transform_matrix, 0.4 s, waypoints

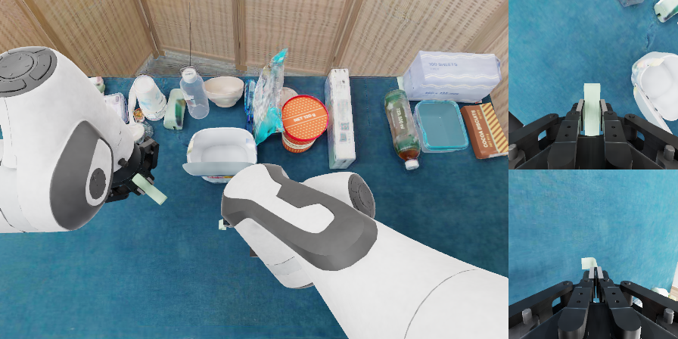R 389 68 129, 1 60 -80, -11 80 60, 2. L 417 229 250, 1 -4 -100, 84 -53 3, 16. Camera 237 9 835, 36 3 -93, 10 -99 1
right matrix: -0.994 -0.107 0.012 0.389 -0.078 0.796 0.601 0.068 -0.074 0.596 -0.799 0.129; gripper: 0.002
left matrix: 0.535 0.844 0.010 0.417 0.844 -0.535 -0.045 0.229 -0.033 0.033 -0.999 0.250; gripper: 0.016

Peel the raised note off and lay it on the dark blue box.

right matrix: -0.996 -0.085 0.023 0.390 -0.056 0.817 0.574 0.025 -0.068 0.570 -0.819 0.129; gripper: 0.000
left matrix: 0.704 0.711 0.005 0.453 0.710 -0.703 -0.031 0.204 -0.019 0.025 -0.999 0.263; gripper: 0.000
